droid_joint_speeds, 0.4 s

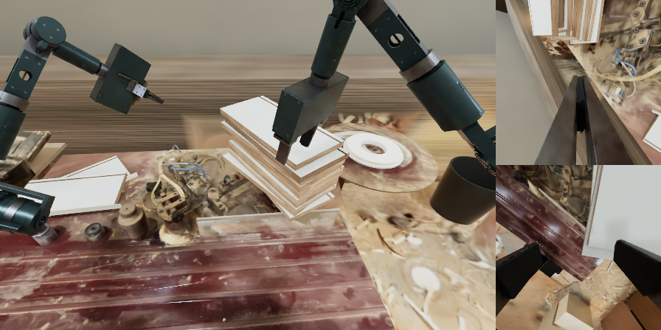R joints -3 85 42 -73 70 119 13, 526 -100 382, 12 13 -99, 73 -69 0, 80. L joints -153 -80 112 -74 -50 86 106, 772 272 381, 48 -55 -69, -50 47 -73, 0. Torso joints 56. Base. Camera 105 -1 684, 77 0 -64, 1 -100 0

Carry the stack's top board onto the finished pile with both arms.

[0.00, 0.00, 0.00, 0.00, 0.00, 0.00, 0.00, 0.00, 0.00, 0.00, 0.00, 0.00, 0.00, 0.00, 0.00, 1.00, 0.000, 0.031, -0.004, -0.097]
